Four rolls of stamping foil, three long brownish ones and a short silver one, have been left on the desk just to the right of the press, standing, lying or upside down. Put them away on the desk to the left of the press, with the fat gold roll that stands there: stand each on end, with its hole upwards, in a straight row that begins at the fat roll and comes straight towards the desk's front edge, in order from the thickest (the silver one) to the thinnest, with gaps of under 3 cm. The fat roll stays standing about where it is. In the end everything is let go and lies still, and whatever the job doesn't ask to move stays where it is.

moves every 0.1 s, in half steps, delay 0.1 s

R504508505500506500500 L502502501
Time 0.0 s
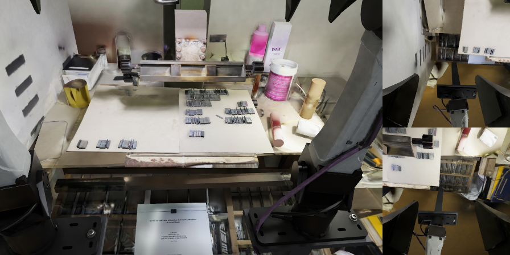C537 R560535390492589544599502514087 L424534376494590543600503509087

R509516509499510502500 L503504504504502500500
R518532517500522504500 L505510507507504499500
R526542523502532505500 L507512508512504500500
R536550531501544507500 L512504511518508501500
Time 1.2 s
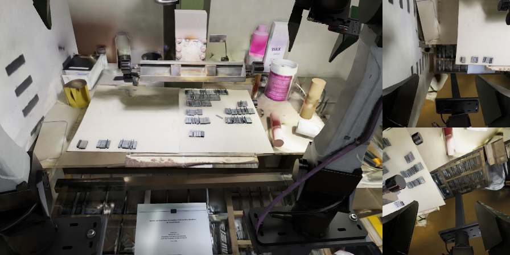C537 R572558400506592539592509463087 L426541379498584554600501503087

R549558536496560507500 L528484520524522497500
R550560534496560507495 L530484521524522497500
R549560531496560507495 L531484519524522497500
R551562528496560507500 L532482517524522497500
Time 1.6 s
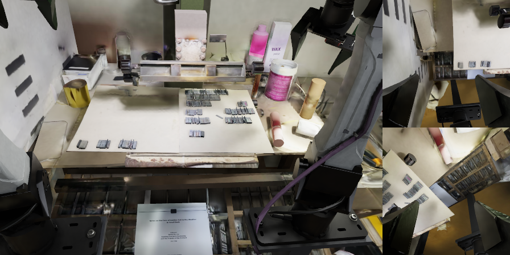C537 R579567406512593534579512440084 L428542381502580560600499497087

R551562528494560506500 L530480516526522498500
R549564527494560506500 L532480517526522498500
R549564527493560508500 L532480517526522498500
R550560525496560507500 L532478517524522497500
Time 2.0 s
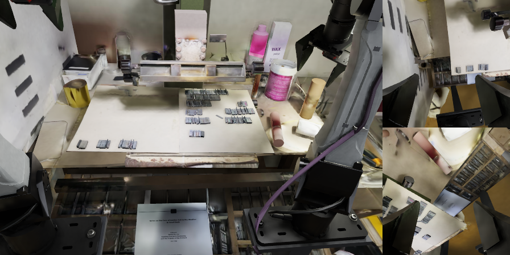C537 R585577410516595526560512421083 L431542382507576565600499491087

R552556526497562505500 L532478517525522496500
R552550530498562504500 L532478517527522496500
R551550532498560504500 L533478515526524498500
R551550532498560504500 L530476516526524498500
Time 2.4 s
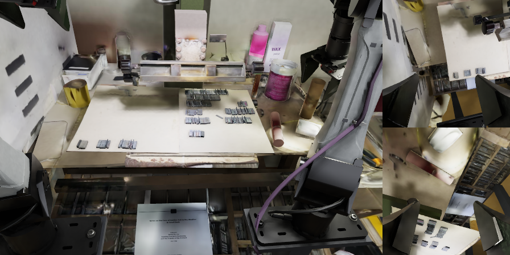C537 R591588413517597517536510407083 L434542383513571569599498484087

R549554527495562504500 L530474516526524498500
R548556524495562504500 L531476515526522498500
R546558520494562506500 L531476515526522498500
R543562517493560505500 L531476515526522498500
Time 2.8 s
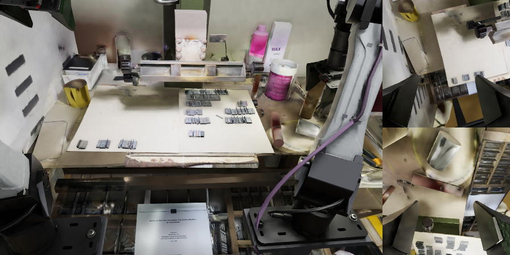C537 R597598418518598510510509401083 L436542385518566573597497478087

R540564515493560505500 L533474515526524498500
R534562509493558505500 L532474513526522498500
R527556505493552505500 L530474512526522498500
R523546503494546503500 L528474511523520499500
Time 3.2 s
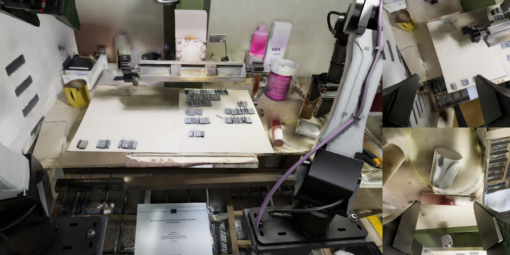C537 R601608420515599503484506401083 L439542386524561576596498472087

R519528503495534502500 L525474509521516500500
R516524500496524500500 L520476509518514501500
R514522499496518500500 L520476504516514500500
R512524495494516499500 L520476504516514500500
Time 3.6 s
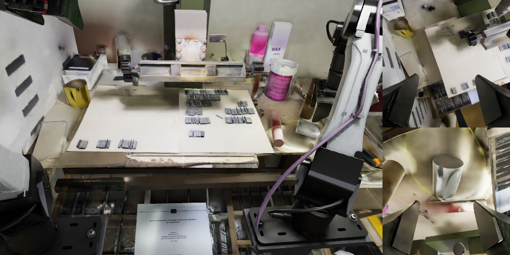C537 R603613422514599500471505404083 L440542387527557578595498468087

R511528492493514501500 L519478503516512500500
R511526492493514501500 L517480502515512501500
R514526492493512501500 L517480502515512501500
R512526491493512501500 L517478502513512500500
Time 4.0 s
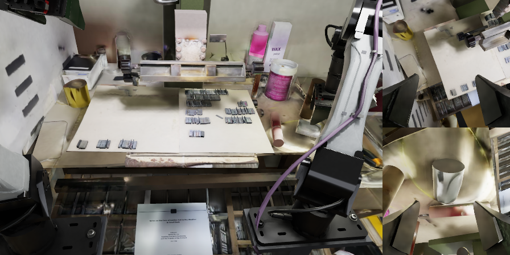C537 R603616422514599499467504406083 L441541387528555578594499467087

R511520492494510499500 L517480502513512500500
R511512492496510500500 L515482501511510501500
R509508491496508500500 L511488501506506501500
R508508489494508499500 L506496501
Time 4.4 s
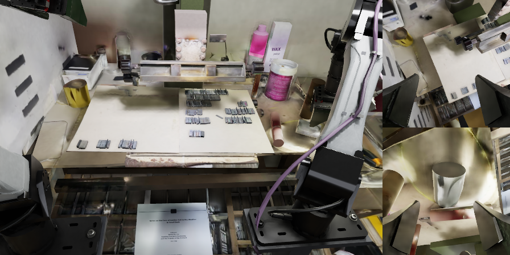C537 R604618422514599499465504406083 L442539387532552580593501463087

R507508488493506501500
R507508488493506501500
R507508488493506501500
R504506489493504501500
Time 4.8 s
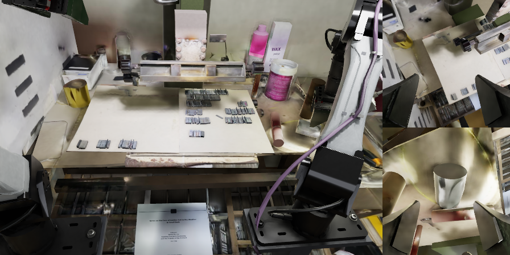C537 R604619422514599499464504407083 L443539388532551580592501462087

R500502488493502501500
R497500489
R496500491
R496500495
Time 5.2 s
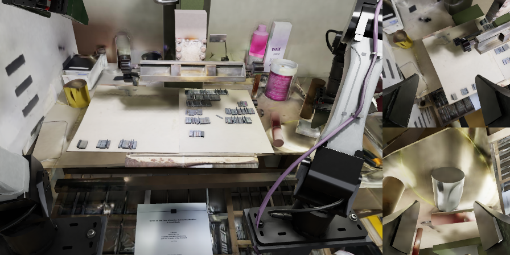C537 R605619421514599496462502407083 L443539388532551580592501462087

hold
hold
hold
hold
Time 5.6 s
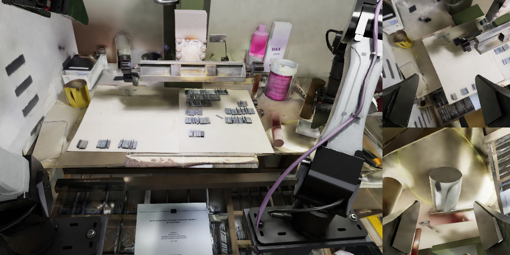C537 R605619421514599495462501407083 L443539388532551580592501462087

R504520500502502501500
R509540500502504501500
R511560501503506499500
R512572502503506499500
R510566503505504498500
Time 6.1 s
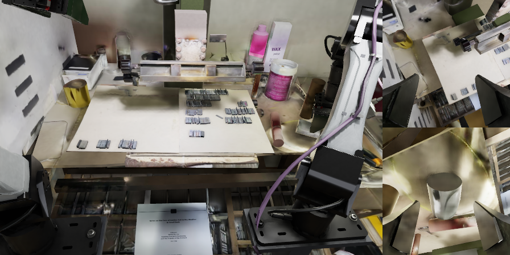C537 R605624420513599494461499408083 L443539388532551580592501462087

R509556505505502498500
R509536505506502497500
R508520507506502497500
R507512504505502498500
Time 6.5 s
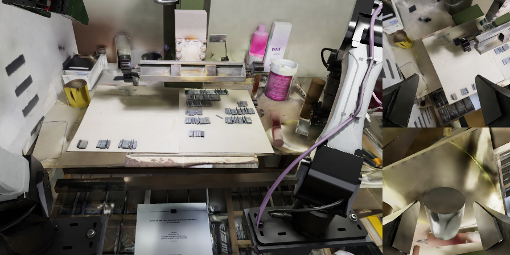C537 R606632420513599494460499408083 L443539388532551580592501462087

R505510503
R504510500
R504510500
R503508499
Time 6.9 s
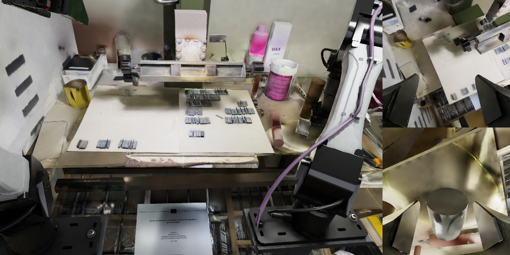C537 R606632421513599495460501408083 L443539388532551580592501462087

R501506498
R499502502502500501460
R497502501500500500460
R497500501500500500460
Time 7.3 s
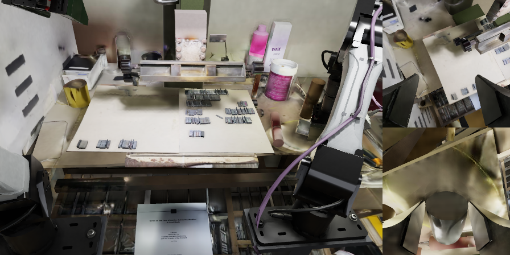C537 R607633420514599495460501409059 L443539388532551580592501462087

R497500501500500500460
R497500501500500500460
R497500501500500500460
R498484499 L506500497502500496500
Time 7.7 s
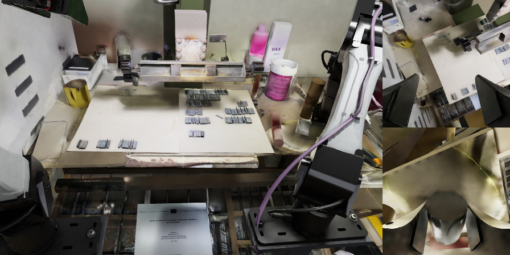C537 R607633420514599495460501409051 L443539388532551580592501462087

R498468499 L512500495501502494500
R496438498504496502490 L524502490503502490500
R494410499508494507490 L533502486503502486500
R492402498508492507490 L532498488505502487500
R488378500514490508490 L530490491509502487500
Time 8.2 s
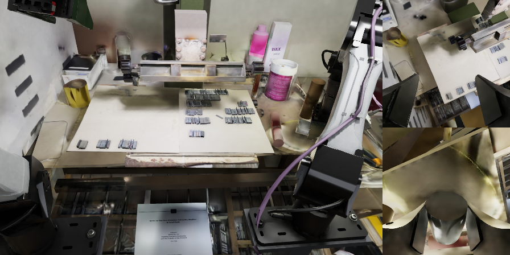C537 R606631419513599495459500409051 L446541386535552578592497461087

R480366498518486510490 L532488492510502485500
R472360494518484512490 L538492489510502482500
R475386496515486510490 L529488493509502487500
R468392492515484510490 L528486495509502487500
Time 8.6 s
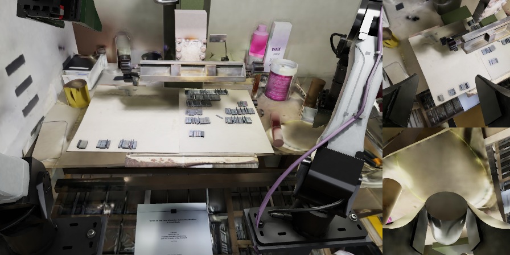C537 R605618419511599501462505408051 L451541384538549579592492461087

R460392485514484512490 L531488494510502485500
R454380480516482513490 L537492491510502482500
R465392490517486511490 L527488492509500487500
R460390490518486510490 L525484496509500487500
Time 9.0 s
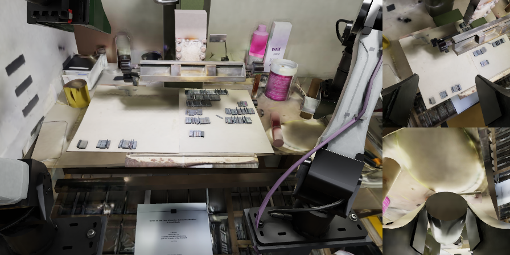C537 R601608418507600505466507406051 L455542382542546578590486460087

R452392483517484511490 L525486496510500485500
R444384477517482514490 L532492492509500484500
R454396484517484511490 L522490494509498487500
R450396484517484511490 L523486496511498488500
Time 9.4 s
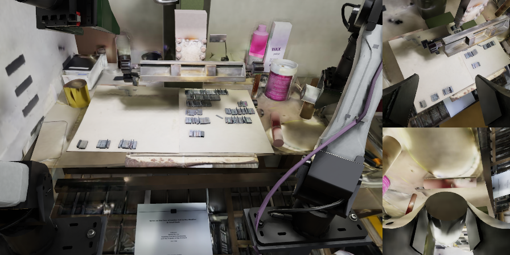C537 R597598416503599511470511405051 L460542380546542578589481458087

R441398479517484511490 L522486498512498486500
R432388474517482514490 L528490495510498485500
R445402479517484511490 L517488498509498487500
R440400481519484511490 L517486498509498487495
